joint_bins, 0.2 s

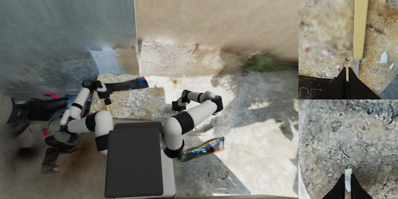R joints -68 52 -103 -84 -58 -32 -23, 325 -278 17, 0 0 -100, 8 100 0, 7. L joints -18 55 -17 -104 -40 -55 -85, 421 268 85, 0 3 -100, -33 94 3, 3. Camera -180 -23 1201, 46 -3 -89, -4 -100 1

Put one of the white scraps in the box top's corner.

128 127 128 129 128 127 128 10 128 128 128 128 128 128 128 10
